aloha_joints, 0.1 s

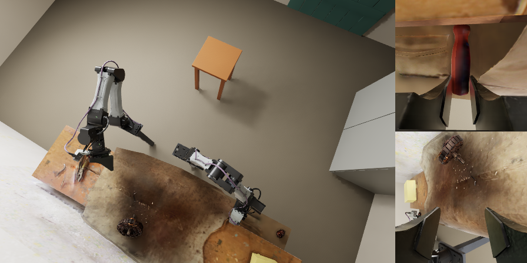R joints 18 39 34 -19 -8 51, 243 -94 280, 80 42 -42, -4 -67 -74, 69. L joints 79 124 68 -15 36 79, 148 632 28, 62 15 -77, -2 -98 -21, 26. Camera 99 328 1278, -21 -11 -97, -45 89 0
[1.387, 2.162, 1.185, -0.268, 0.624, 1.375, 0.30, 0.320, 0.688, 0.588, -0.338, -0.145, 0.893, 0.79]

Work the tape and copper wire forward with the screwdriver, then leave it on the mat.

[1.321, 2.173, 1.255, -0.257, 0.503, 1.303, 0.00, 0.322, 0.697, 0.587, -0.337, -0.142, 0.897, 0.80]
